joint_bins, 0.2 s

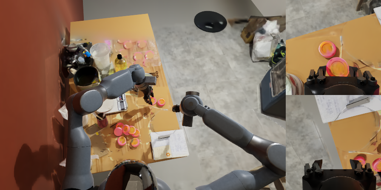R joints 57 33 -80 113 -13 30 -72, 488 -220 163, 36 -2 -93, 5 100 -1, 67. L joints 128 85 -71 -59 -77 16 56, 590 -53 72, -2 -34 -94, -99 11 -1, 55. Camera 16 -27 1146, 49 3 -87, 7 -100 1

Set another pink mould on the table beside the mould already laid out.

140 131 114 128 129 126 136 168 138 130 128 134 127 130 122 101
